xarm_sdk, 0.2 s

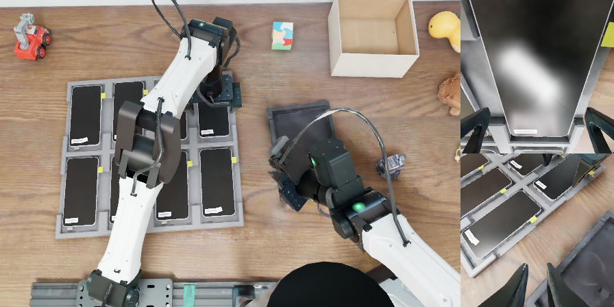R 247 -69 112, 46 57 -68, 77 -64 -2, 19. L 427 72 33, -13 1 -99, 6 -100 -1, 92. Camera 18 15 885, 33 1 -94, 0 -100 -2
right.set_servo_cartesian([247.2, -69.2, 112.2, -178.4, -46.8, 48.9])
right.set_gripper_position(178)
left.set_servo_cartesian([427.0, 72.2, 32.9, -179.2, 7.7, 3.7])
left.set_gripper_position(846)

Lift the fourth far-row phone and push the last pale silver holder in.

right.set_servo_cartesian([247.2, -69.0, 112.3, -178.4, -46.9, 48.9])
right.set_gripper_position(185)
left.set_servo_cartesian([423.4, 76.4, 89.4, -180.1, 6.0, 3.6])
left.set_gripper_position(850)
